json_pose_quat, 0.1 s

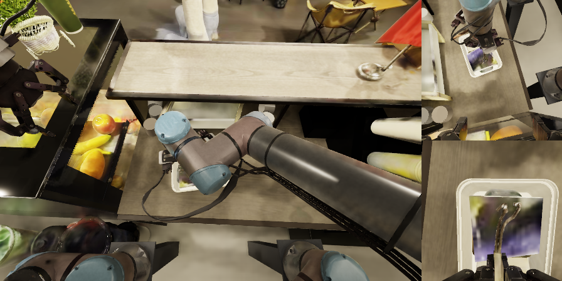R 319 61 118, 1 -14 -99, 99 12 0, 11. L 339 346 418, -8 -28 -96, -96 26 0, 83. Camera 109 21 747, 46 -1 -89, -1 -100 0
{"right": {"position": [0.319, 0.061, 0.118], "rotation": [0.052, 0.661, 0.747, -0.048], "gripper": 0.011}, "left": {"position": [0.339, 0.346, 0.418], "rotation": [0.117, 0.600, -0.786, 0.090], "gripper": 0.083}}

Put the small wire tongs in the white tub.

{"right": {"position": [0.320, 0.061, 0.084], "rotation": [0.050, 0.664, 0.745, -0.045], "gripper": 0.000}, "left": {"rotation": [0.116, 0.600, -0.786, 0.089]}}
